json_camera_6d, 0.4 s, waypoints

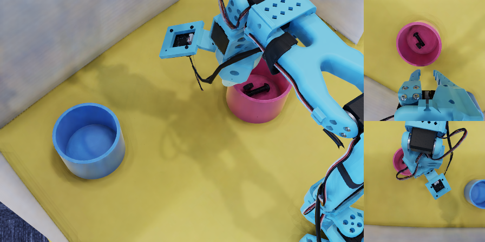R 60 -65 532, -7 34 94, -22 91 -35, 22. Camera 526, 0 -45 -89
{"arm": {"position": [0.060, -0.065, 0.532], "rotation": [0.973, 0.233, -0.012, -0.222, 0.911, -0.348], "gripper": 0.022}}

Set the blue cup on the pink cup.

{"arm": {"position": [-0.093, -0.033, 0.521], "rotation": [0.823, 0.546, 0.156, -0.453, 0.797, -0.400], "gripper": 0.026}}
